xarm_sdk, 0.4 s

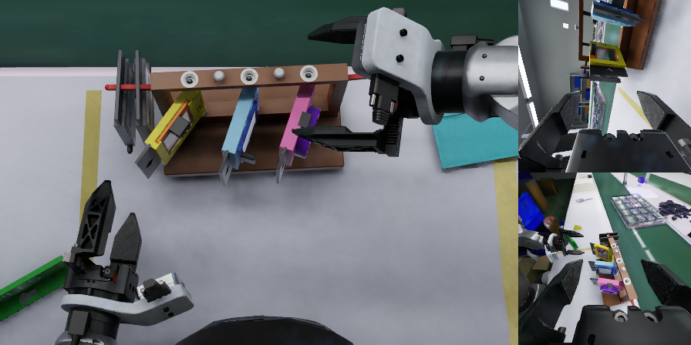R 302 -35 226, 15 89 -43, 99 -17 -1, 81. L 220 148 85, 97 -13 -19, -21 -12 -97, 82. Camera 87 5 847, 22 1 -98, 0 -100 -1
right.set_servo_cartesian([302.2, -35.1, 226.1, -178.8, -64.8, 79.3])
right.set_gripper_position(843)
left.set_servo_cartesian([220.2, 148.3, 85.2, -101.3, -8.6, -95.9])
left.set_gripper_position(845)

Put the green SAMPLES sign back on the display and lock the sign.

right.set_servo_cartesian([302.1, -35.1, 226.0, -178.5, -64.8, 79.1])
right.set_gripper_position(850)
left.set_servo_cartesian([202.6, 180.5, 85.5, -116.0, -22.9, -92.9])
left.set_gripper_position(850)
